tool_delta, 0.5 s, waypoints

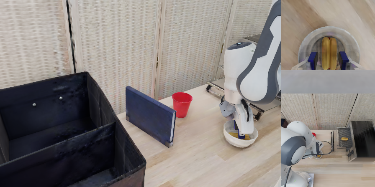R 350 519 654, 20 98 -9, -12 -7 -99, 41. Camera 560, 1 50 86, 100 -3 0

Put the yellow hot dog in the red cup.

R542430432512519482508
